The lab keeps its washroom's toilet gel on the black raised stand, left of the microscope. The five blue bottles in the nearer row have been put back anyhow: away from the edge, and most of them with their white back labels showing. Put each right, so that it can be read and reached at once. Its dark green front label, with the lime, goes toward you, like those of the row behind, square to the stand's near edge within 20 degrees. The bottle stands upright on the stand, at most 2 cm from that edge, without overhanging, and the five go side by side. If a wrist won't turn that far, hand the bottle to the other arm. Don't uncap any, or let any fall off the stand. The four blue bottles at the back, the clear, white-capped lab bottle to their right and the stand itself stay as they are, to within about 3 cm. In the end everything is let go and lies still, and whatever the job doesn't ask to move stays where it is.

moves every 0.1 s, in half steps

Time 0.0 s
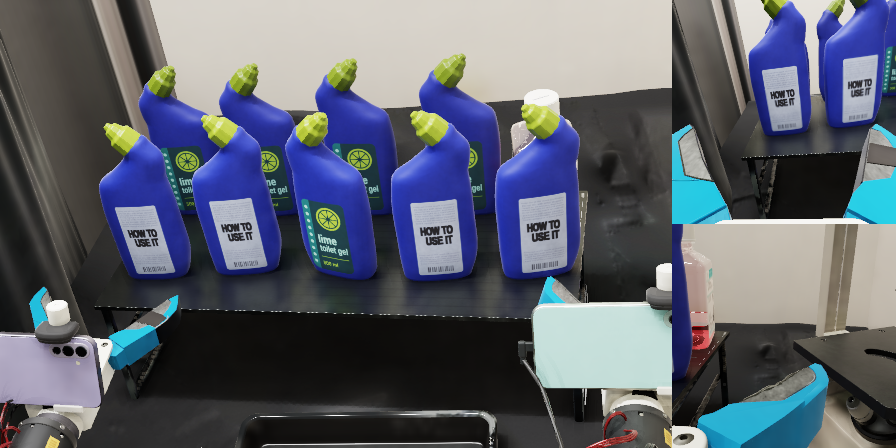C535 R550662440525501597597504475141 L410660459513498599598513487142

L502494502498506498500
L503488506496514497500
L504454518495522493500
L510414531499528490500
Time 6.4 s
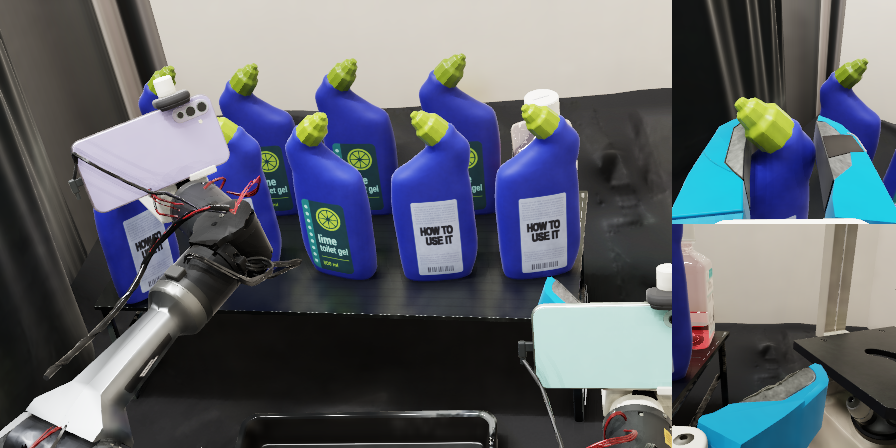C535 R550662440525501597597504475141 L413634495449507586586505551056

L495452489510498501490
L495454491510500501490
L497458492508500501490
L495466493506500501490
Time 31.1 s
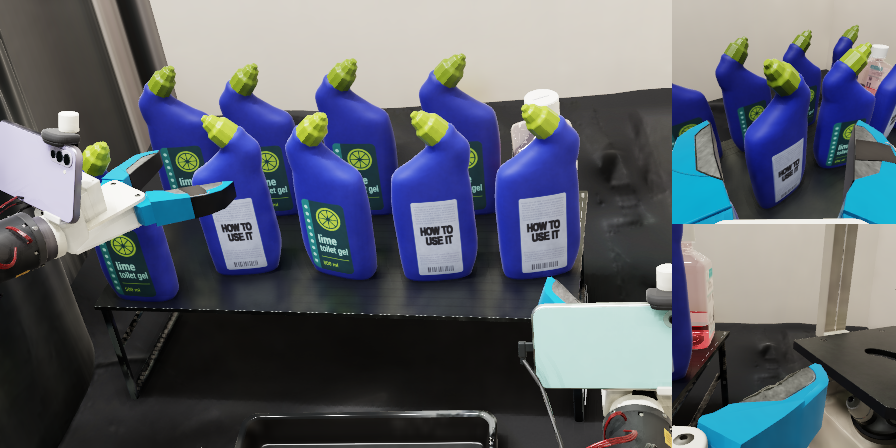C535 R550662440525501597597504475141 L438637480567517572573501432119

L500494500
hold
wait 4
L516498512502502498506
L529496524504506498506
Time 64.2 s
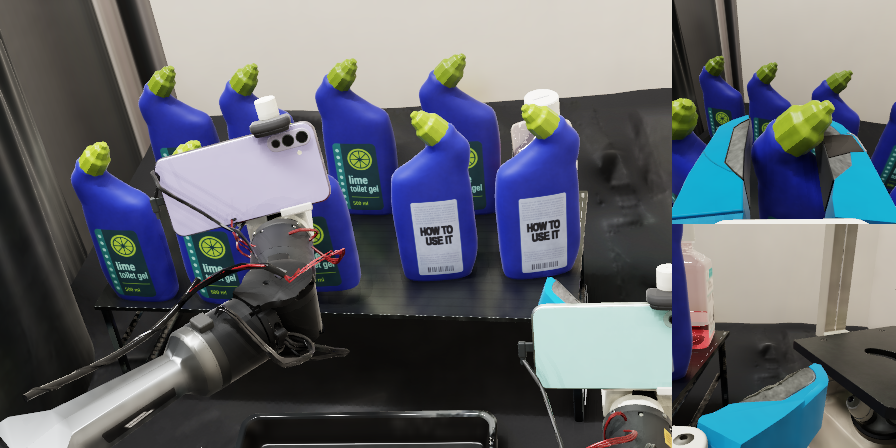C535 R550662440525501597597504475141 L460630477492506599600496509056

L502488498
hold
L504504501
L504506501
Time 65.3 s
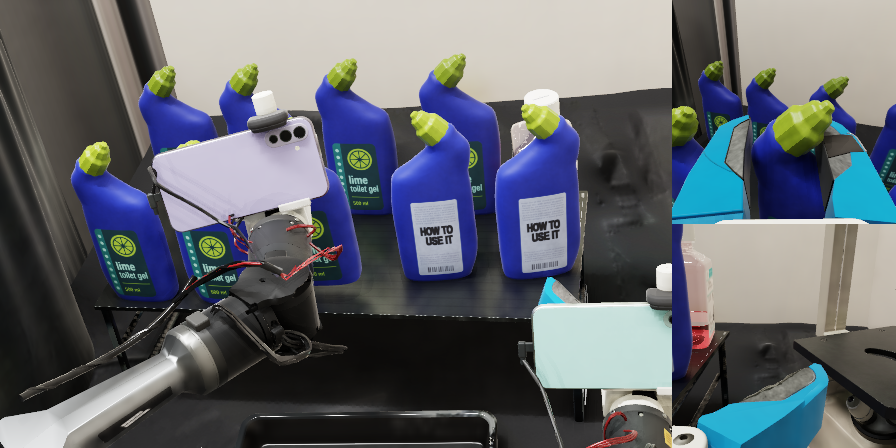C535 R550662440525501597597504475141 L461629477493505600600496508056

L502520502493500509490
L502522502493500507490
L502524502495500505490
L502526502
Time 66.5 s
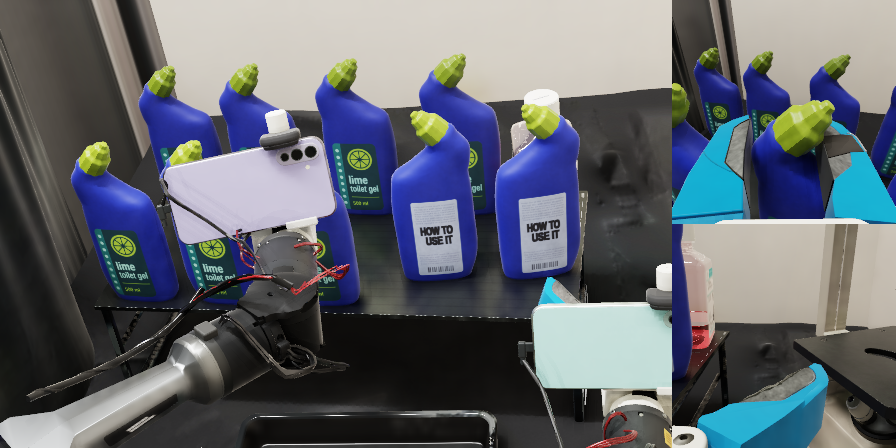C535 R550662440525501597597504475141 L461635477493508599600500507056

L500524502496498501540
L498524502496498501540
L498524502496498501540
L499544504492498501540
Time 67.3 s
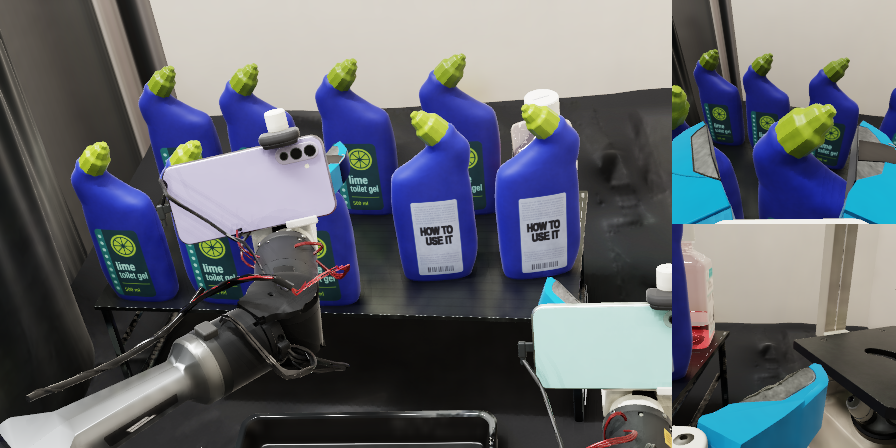C535 R550662440525501597597504475141 L462635477493508599600499507124

L498518502
hold
L503496479496508501500
L511496460492518501500
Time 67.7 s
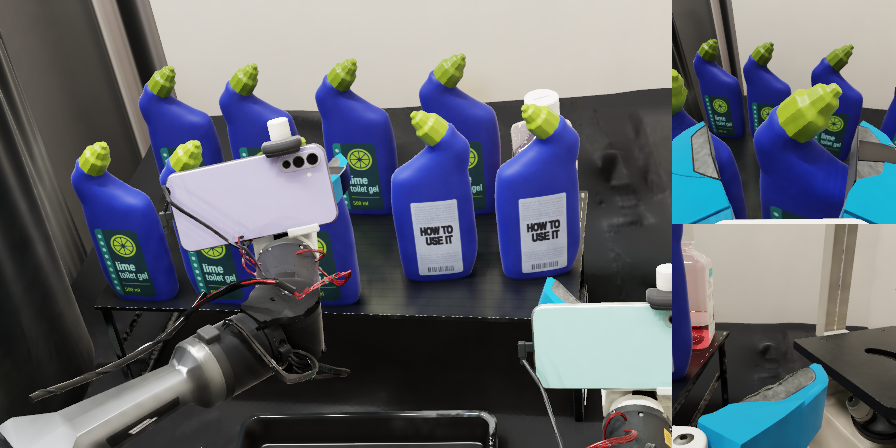C535 R550662440525501597597504475141 L461638476493510599600501507124

L517494431486532500500
L525486410484544500500
R479486509504500499500 L503486395484554500500
R456472520508498497500 L476488388486558500500
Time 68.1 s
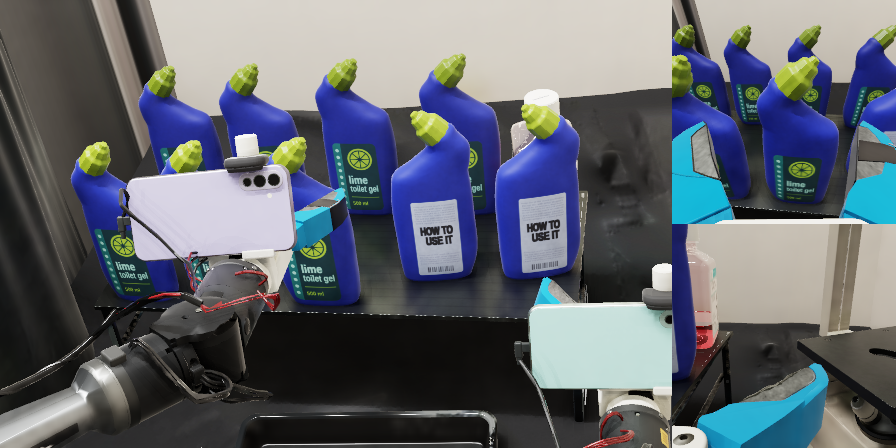C535 R548662441524500597597504476141 L461639461516521597599502484124

R430448533512504496500 L430492408494548499500
R417428543516512496500 L400490430500538498500
R411422546516522496495 L382492459509524495500
R413424545512526496495 L374488478515516494500
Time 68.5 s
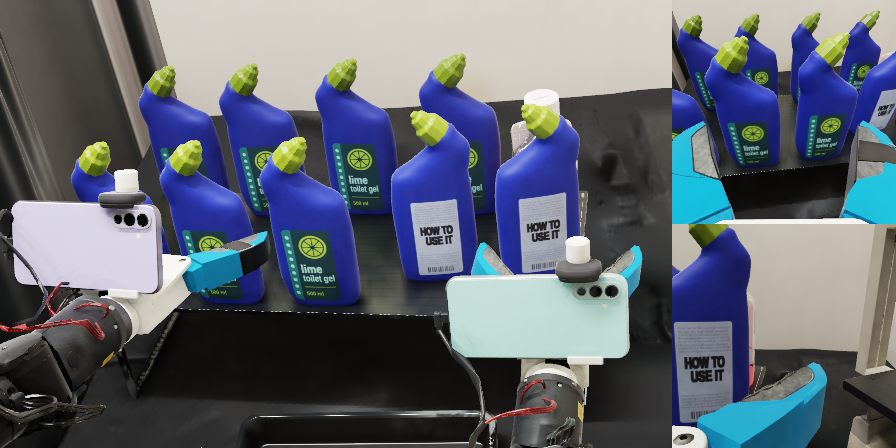C535 R532652449528493596596504472138 L441639451532523592594500467124

R417432543504532498491 L374488496523510489490
R449456527500524498493 L421484498521508493490
R449460527496524501500 L418474506529504490495
R442460532490526503493 L436464506534506485495
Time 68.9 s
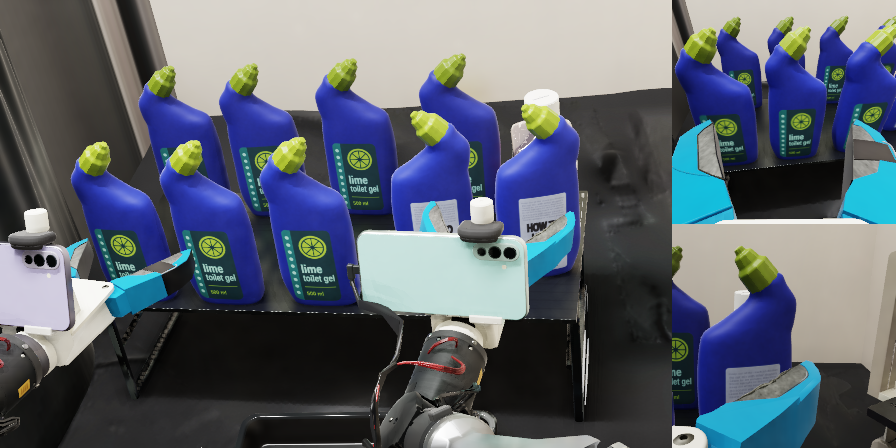C535 R520644455541492591591503460129 L422642452534514593594500466114

R424452540483530506493 L444458505540508485495
R416458537475524509494 L474464503529508488500
R422468534470520514500 L496470501519506493500
R433486531473510512500 L506472499512504496500
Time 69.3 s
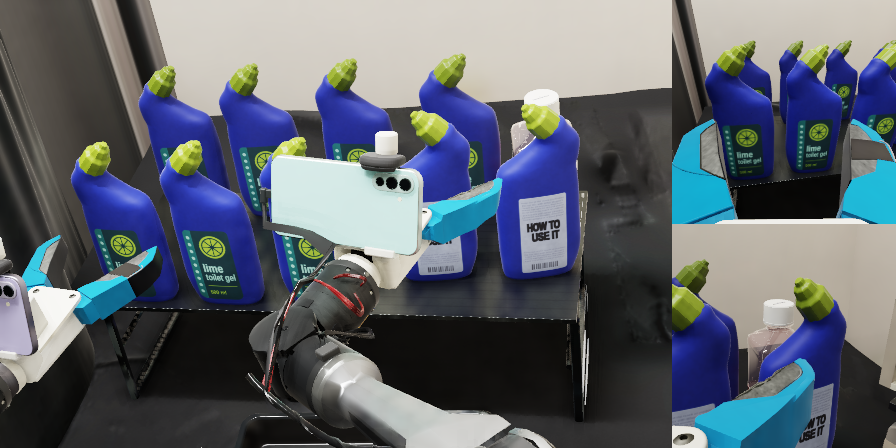C535 R505636462552505585585503448122 L416640453536501593593501464111

R441498528479502507500 L506476499508502497500
R462506517488500502500 L506480499505502495500
R479504511494498499500 L506482499505502495500
R493500505 L506484499506502497500
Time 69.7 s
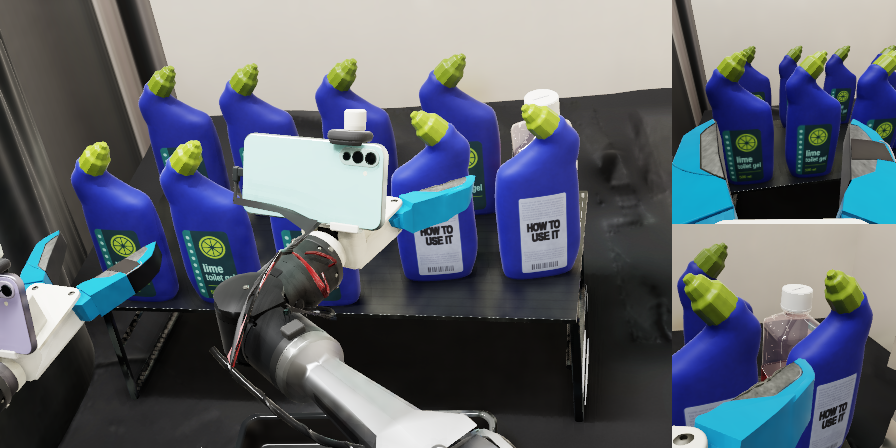C535 R500637464553513584584501446122 L417638453536499593593500464111

R494494503 L504488499
R494492503 L504496499
R494492503
R494492503
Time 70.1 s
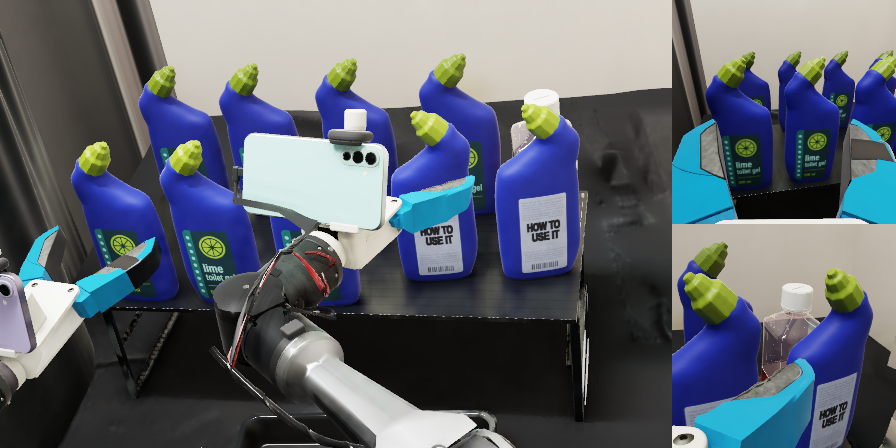C535 R500637464553513584584501446122 L417637453536498593593501464111

R496494502
R496496502
R498496500
R498496500
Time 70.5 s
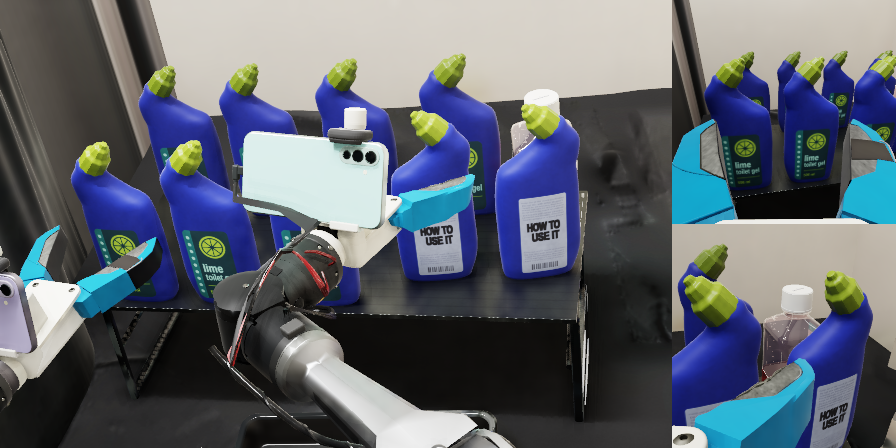C535 R500637464553513584584501446122 L417637453537498593593501463111

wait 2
R510496515502500500500
R522496529504500498500
R537496550507500495500
R555498566507502493500
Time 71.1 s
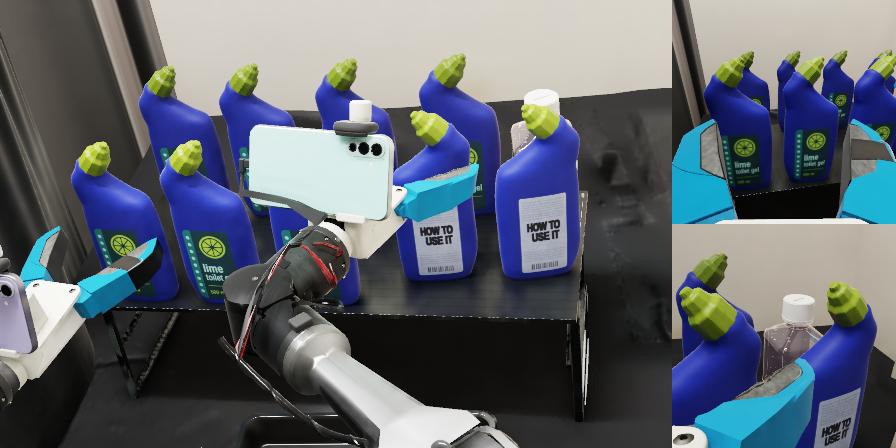C535 R503636469553510584584501447122 L417637453537498593593501463111

R555498564507502495500
R546498557507502495500
R531496540506500497500
R520498532
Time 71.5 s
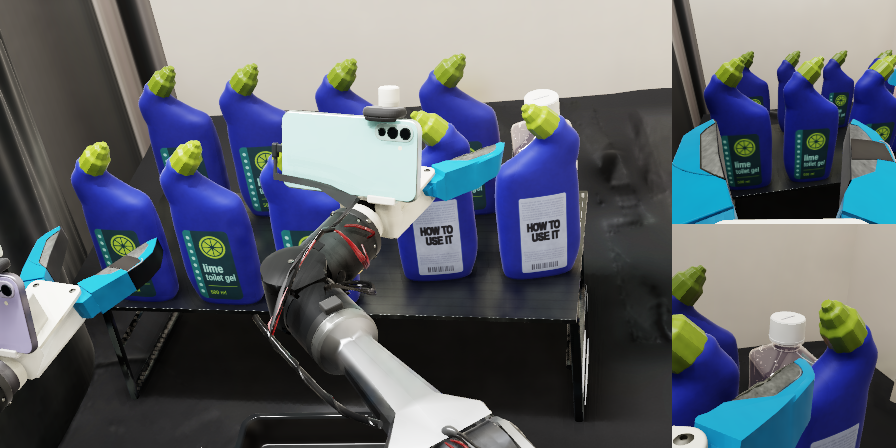C535 R510636477554506584584501445122 L417637453537498593593501463111

R513500521504498499500
R510500515
R507500509
R507504507
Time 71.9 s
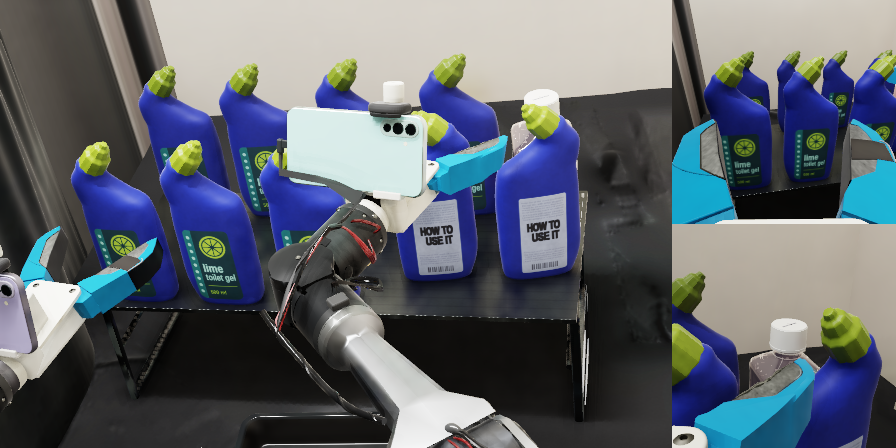C535 R511635479554504584584501446122 L417637453537498593593501463111

R505506505500500500460
R507504505500500500460
R507504505500500500460
R507504505500500500460
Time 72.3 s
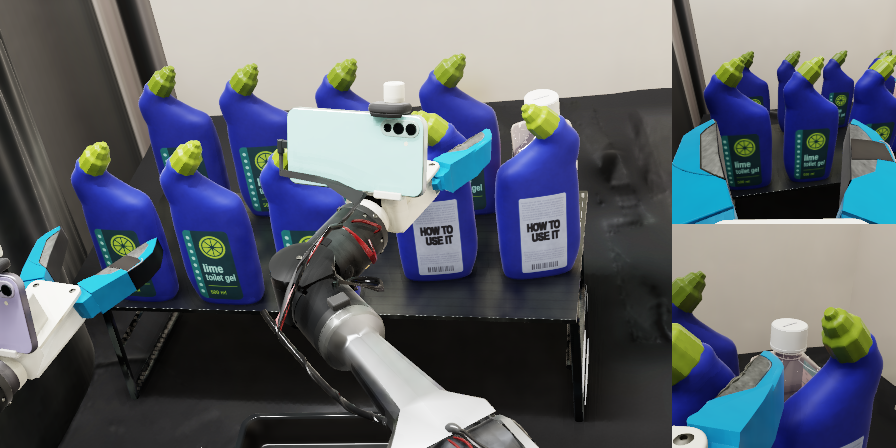C535 R511635479553504584585501447067 L417637453537498593593501463111

R504504503500500500460
R508504501498502500460
R508506499498502498460
R508506499498502496460
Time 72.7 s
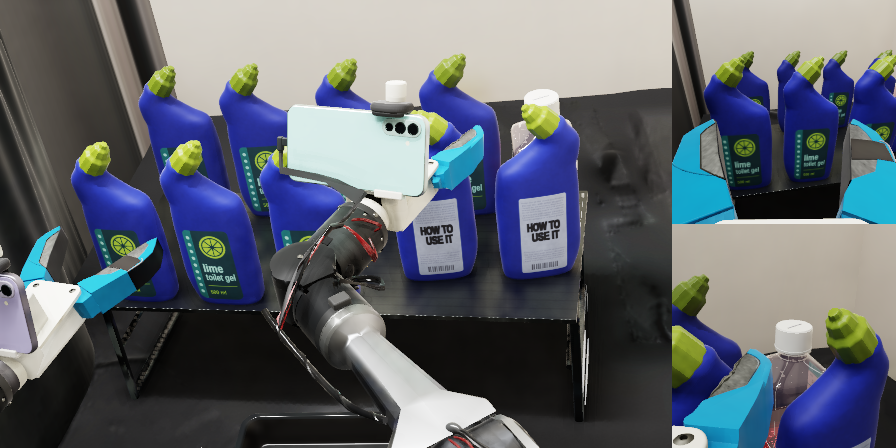C535 R510635480553504585585503447056 L417637453537498593593501463111

R508506499498502496460
R508490497499502496490
R508474497503502496490
R498462500501488496490
R490452501502476498490
R478446501500454500490
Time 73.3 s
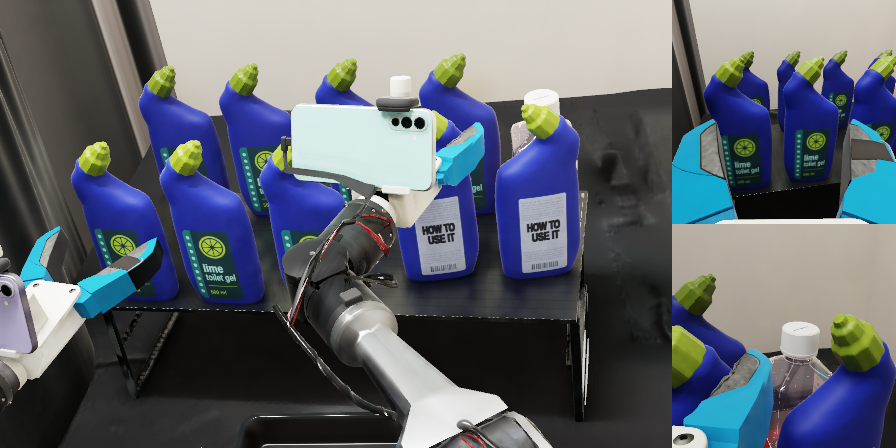C535 R510635481546506588589501454056 L417637453537498593593501463111

R464438499498438502490
R449436494501426504490
R436434488503420506490
R431432479505420507490
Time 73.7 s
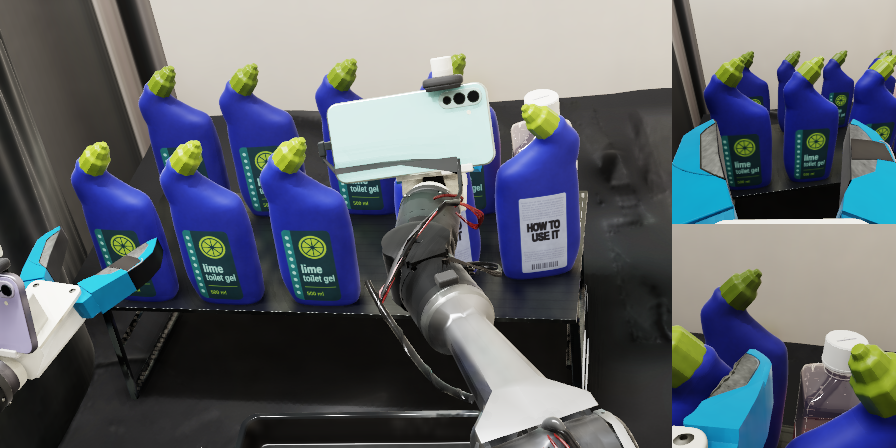C535 R507635483512513598599499488056 L417637453537498593593501463111

R426430471507420507490
R429430465509420509490
R430432461509420509490
R434434456511422511490
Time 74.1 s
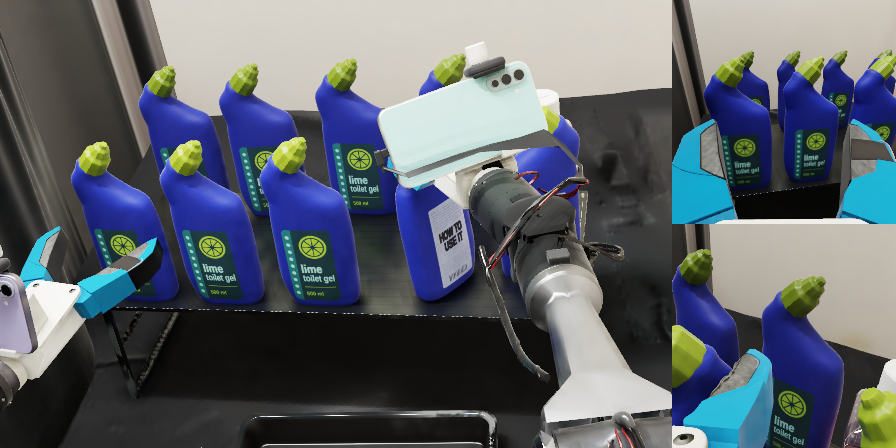C535 R502635481471515595596499529056 L417637453537498593593501463111

R438436456512424513490
R442440453514424512490
R445444451514424514490
R459444463512442515490
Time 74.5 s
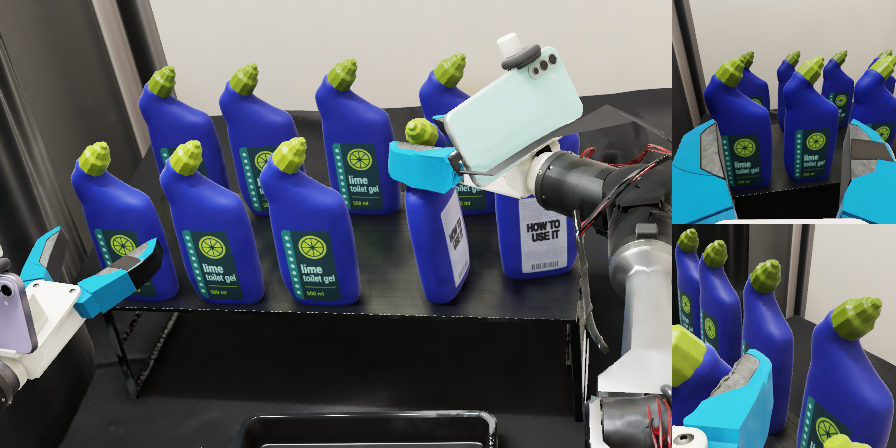C535 R499635478438511578578499562055 L417637453537498593593501463111

R475444475510458515490
R477446481508476513490
R475448481505486511490
R475448481505492509490
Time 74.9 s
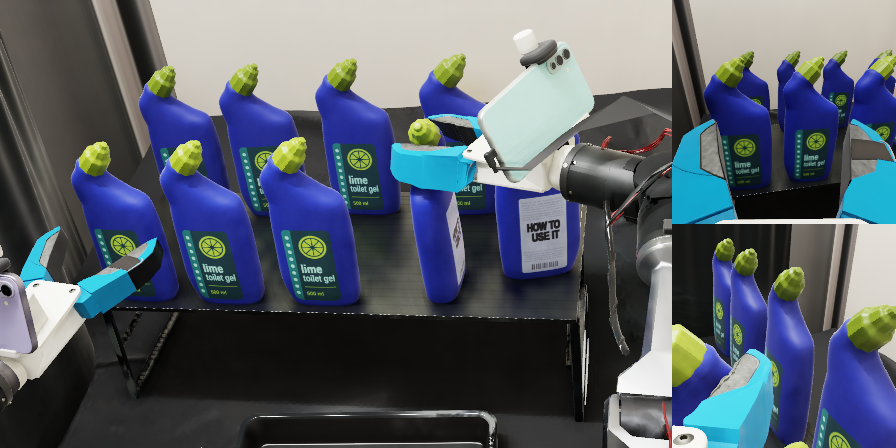C535 R498635478429508570570500571055 L417637453537498593593501463111

R475446481505494509490
R477446481505494509490
R478448483505496509490
R480450484505496509490
R484452486505496509490
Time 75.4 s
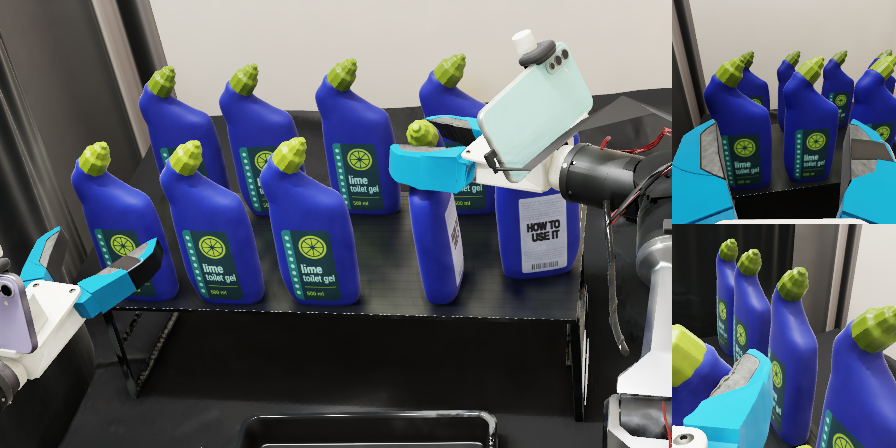C535 R498635477428508569569501572055 L417637453537498593593501463111

R486454488505498507490
R491458491505500507490
R495464495504500503490
R502474498
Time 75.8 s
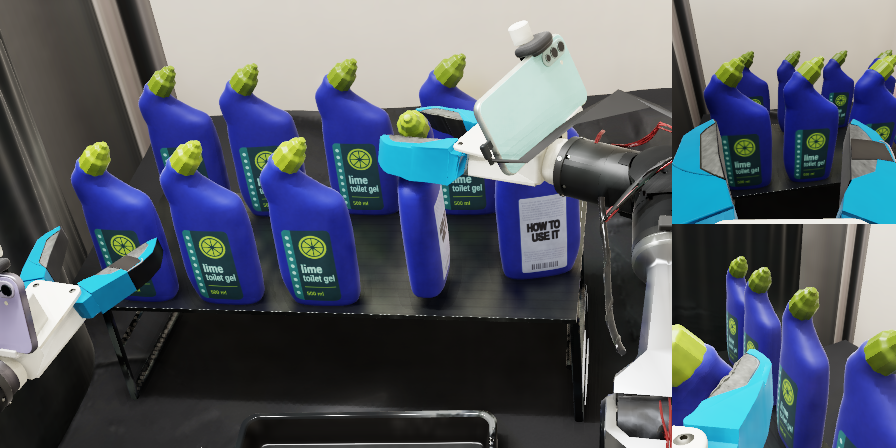C535 R495630476427505568568502573055 L417637453537498593593501463111

R504490501
R506504503
R504508503
R504508503
R506514501
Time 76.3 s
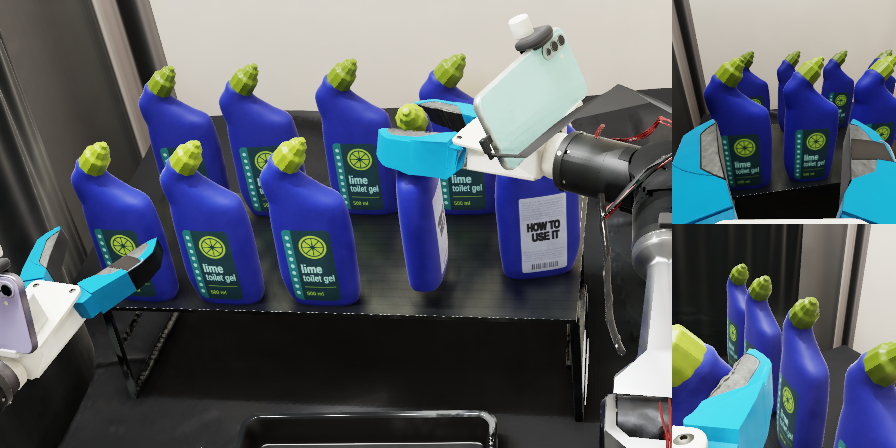C535 R495629476427504568568502573055 L417637453537498593593501463111

R510520497498502498490
R510524497
R510522499
R510514501
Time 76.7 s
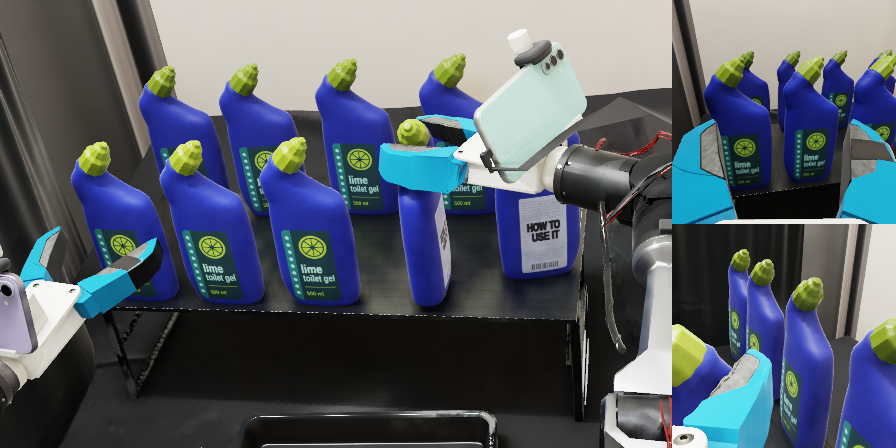C535 R495633475427506568568503573055 L417637453537498593593501463111

R510510503
R508512503
R508518503500502498490
R508518501
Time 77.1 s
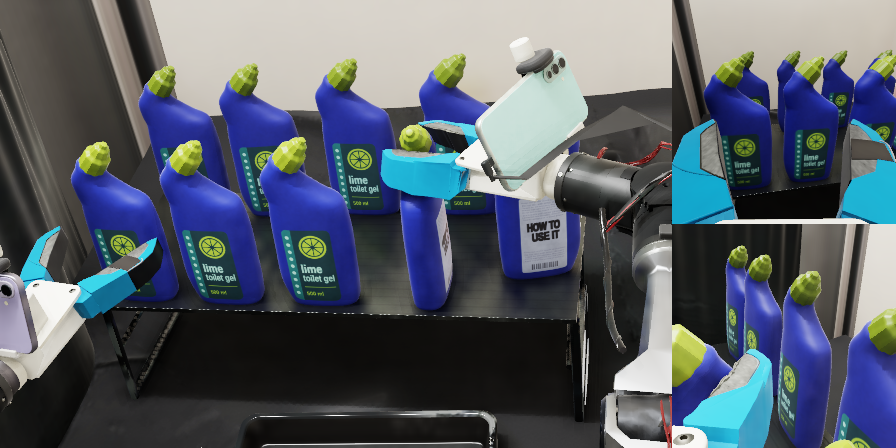C535 R496635475427505568568502573055 L417637453537498593593501463111

R506522501
R506520501
R506522501
R504522501498500496540
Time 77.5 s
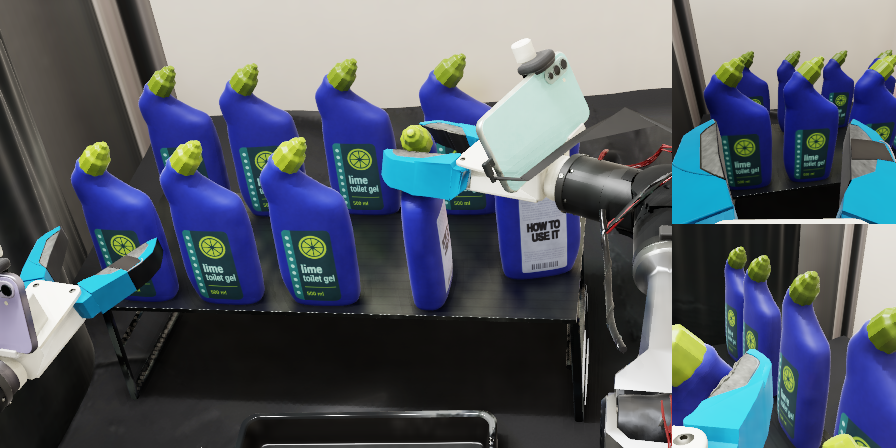C535 R496635475427505569569503573058 L417637453537498593593501463111

R504522501498500496540
R504522501496498497539
R505544505493498495519
R505560509489498493500
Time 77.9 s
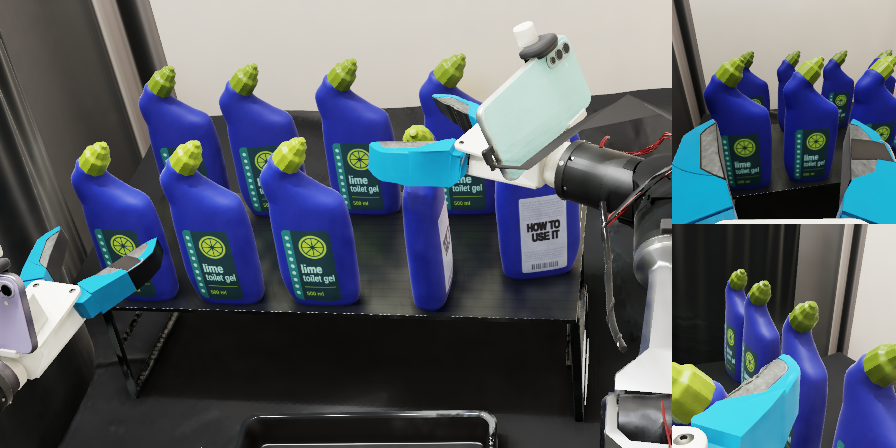C535 R496629474428501569569500572100 L417637453537498593593501463111

R507562511489500495500
R503550508491500495500
R500528502
R504508503496512497500
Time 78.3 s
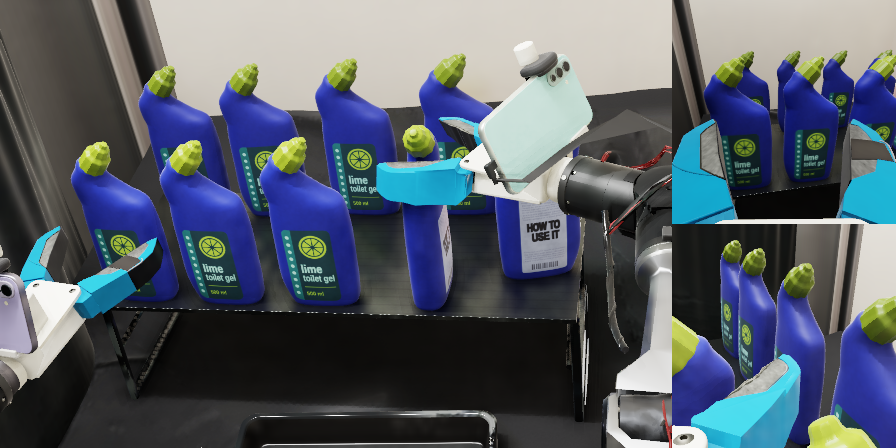C535 R497637476428507569569503572100 L417637453537498593593501463111

R509498509496526497500
R518490514495546495500
R523482519495562491500
R529482519495570493500
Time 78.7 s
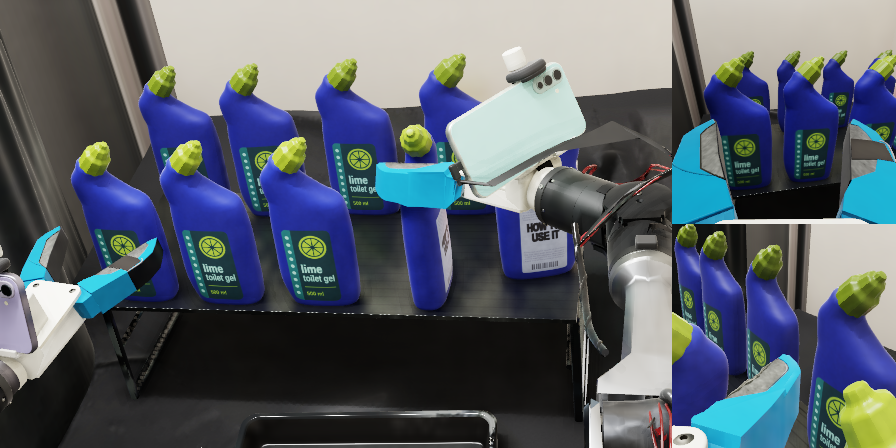C535 R499638477447513584585503553100 L417637453537498593593501463111

R532480516495572495500
R533482508498570496500
R535482504498570498500
R534484498500570502500
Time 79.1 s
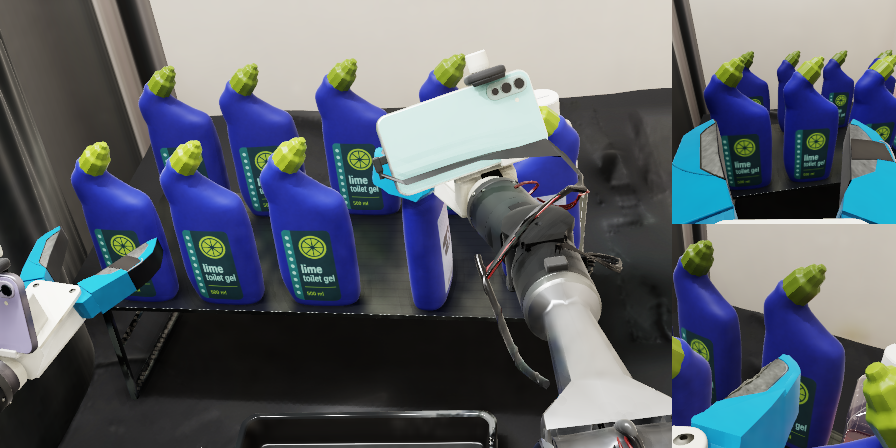C535 R503637479482517597598500518100 L417637453537498593593501463111

R533486492502570504500
R533486488504570503500
R532488486506568503500
R530492486508568501500
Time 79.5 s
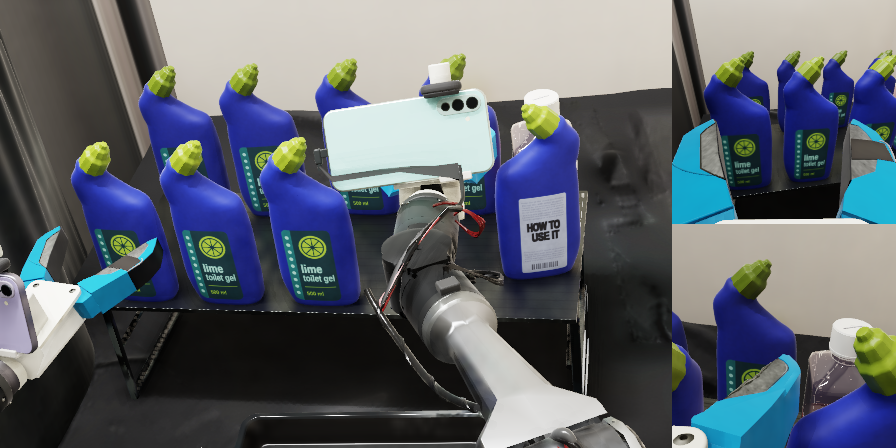C535 R506636478519514597598500481100 L417637453537498593593501463111

R526496485510568501500
R524496481512568498500
R520496479514566496500
R506494487512548496500
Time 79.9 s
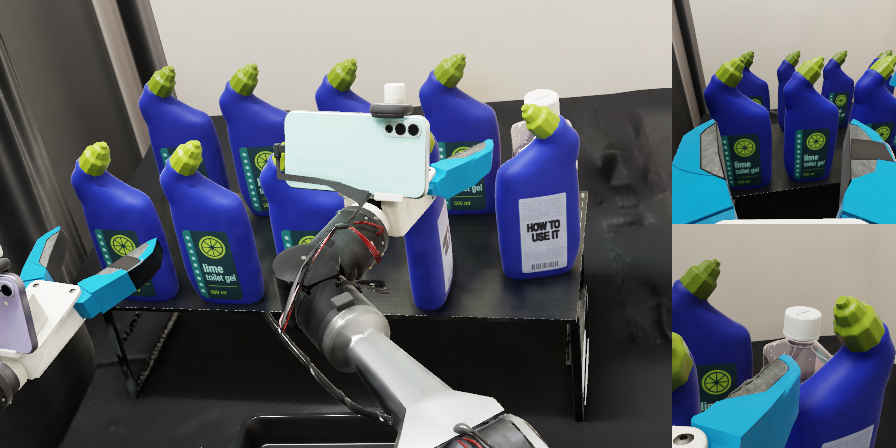C535 R508637477552508585585501448100 L417637453537498593593501463111

R493494495509532495500
R490490497506516497500
R495486495504508498500
R499486492
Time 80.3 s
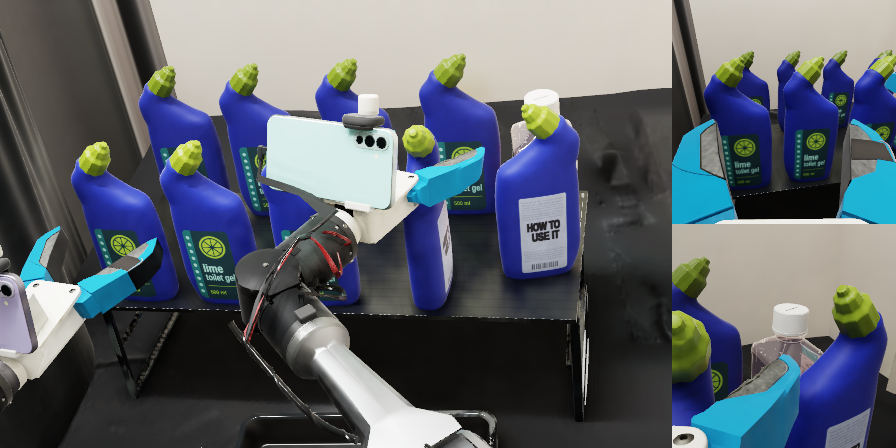C535 R507638478560505580580501439100 L417637453537498593593501463111

R501486492
R501486494
R499488494
R499490494
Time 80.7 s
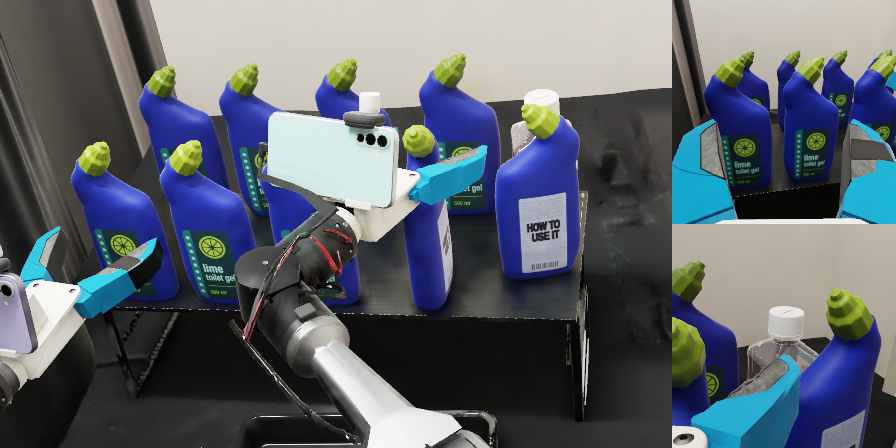C535 R508637477561505579579501439100 L417637453537498593593501463111

R499492496
R498494498
R498494498
R498494498
R500496500
R500496500
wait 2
R494498501
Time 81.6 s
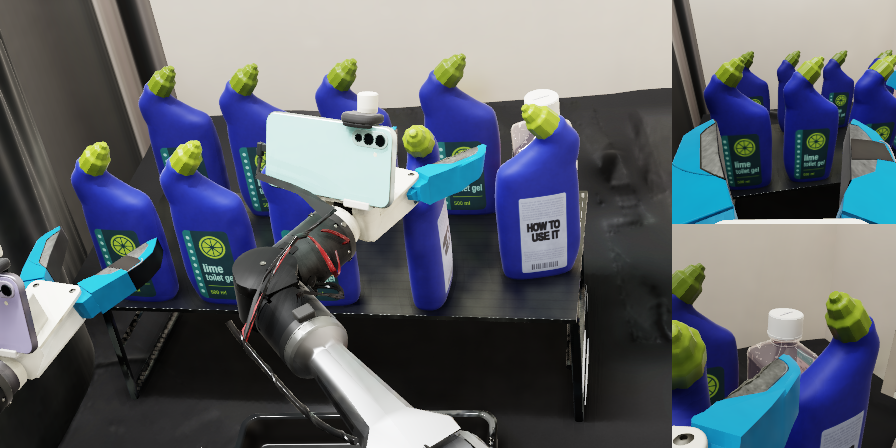C535 R508636477561504579579501439100 L417638453537498593593501463111

R490498503500498500500
R490500503500498500460
R492508503498498500460
R494510503498498500460
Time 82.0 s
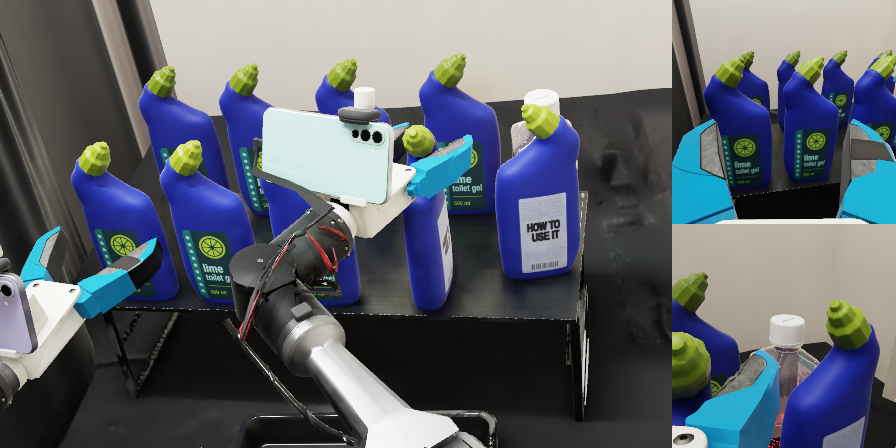C535 R507635477561504579579502439060 L417638453537498593593501463111

R494510503498498500460
R495510505498498500460
R496510502498500498462
R500508502496500499467
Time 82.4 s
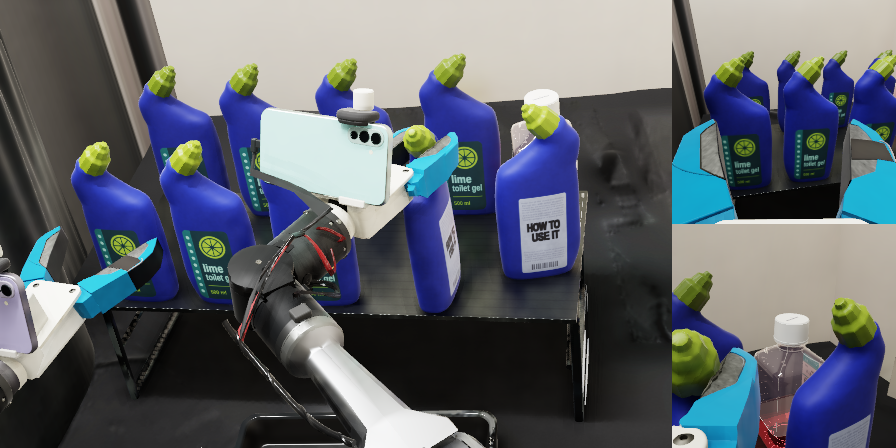C535 R506635477560504580580503440033 L417638453537498593593501463111

R500508502496500499467
R502508502498500498468
R502492500500500498490
R502478498502500498490
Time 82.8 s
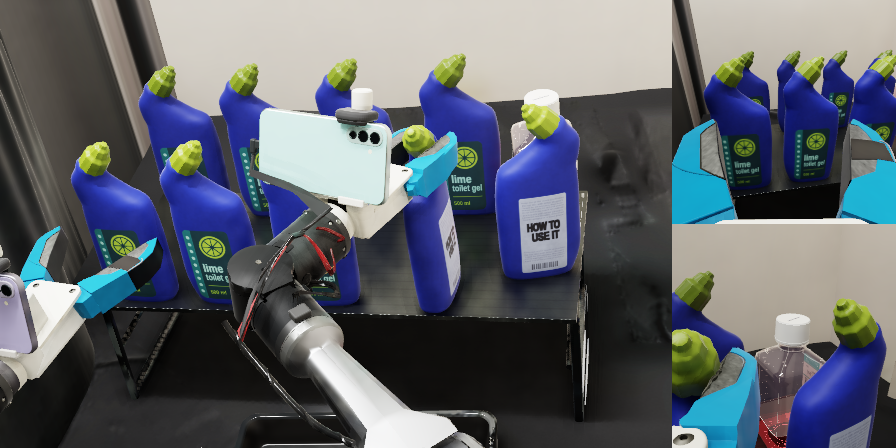C535 R506635477560504580580502440033 L417638453537498593593501463110

R496466499502490498490
R490456501502480498490
R478448501500458500490
R468438500501442504490
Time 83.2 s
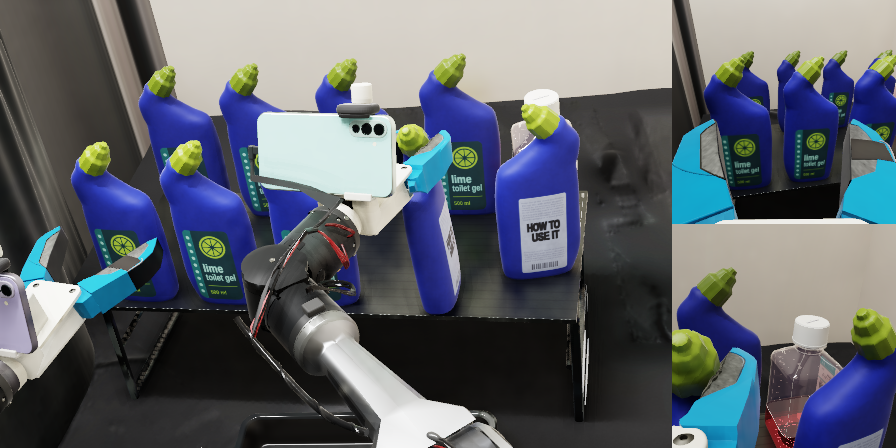C535 R503635478549507587587497451033 L417638453537498593593501463110

R459436495501432508490
R454430490503428510490
R447428483505424509490
R444426475507424509490
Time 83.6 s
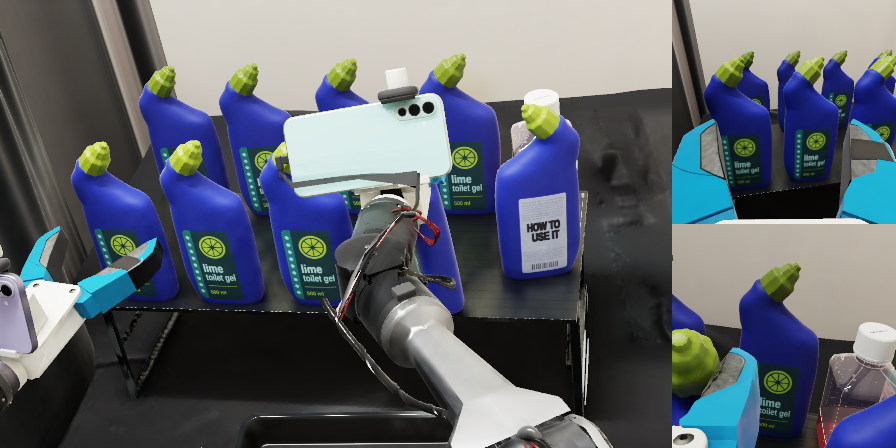C535 R498636478513515598599497488033 L417638453537498593593501463110

R445424467511424509490
R444422459513424506490
R446424453513422506490
R447426446515422506490
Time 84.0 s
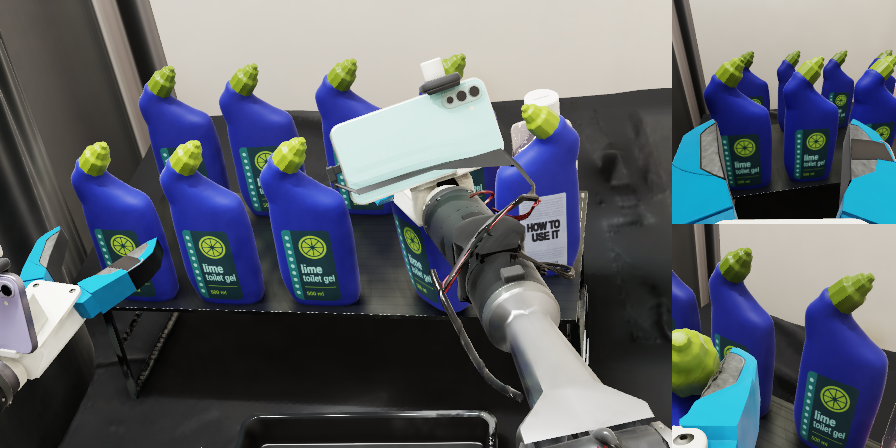C535 R491636476472516595596499528033 L417638453537498593593501463110

R448428442515422508490
R452432442515422508490
R456436441517422510490
R460440439516422512490
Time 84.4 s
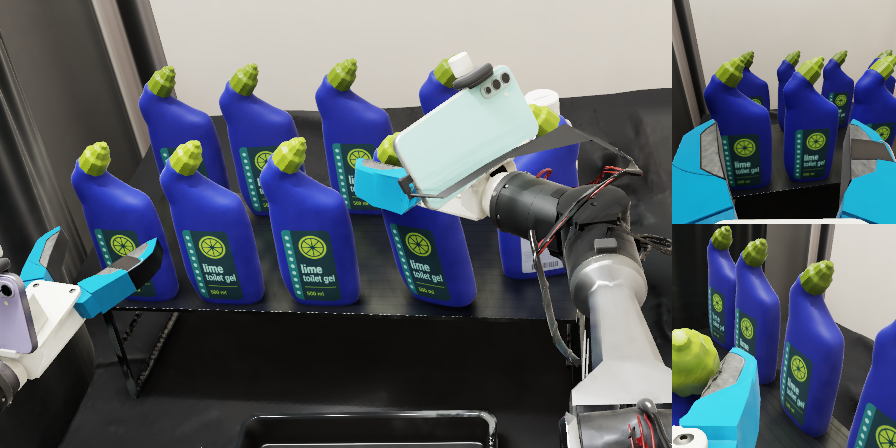C535 R487636471436513576577498564033 L417638453537498593593501463110

R476442455514440514490
R490444471512456515490
R495446480508476513490
R494446483507488511490
